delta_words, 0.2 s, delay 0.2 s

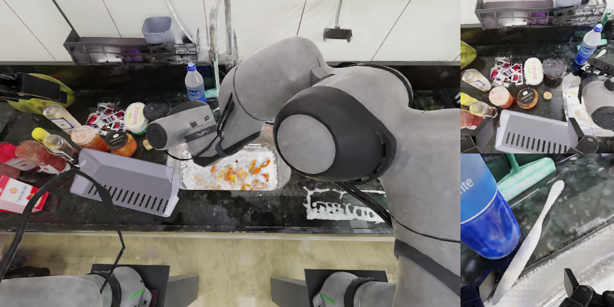R -124 707 522, 21 73 65, 87 17 -47, 84. L -359 300 285, 1 86 51, 100 2 -5, 88. Camera 863, -1 88 47, 100 1 0

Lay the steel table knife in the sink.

R right 16 up 4 near 20 tipnear 3 tipright 5 open 1
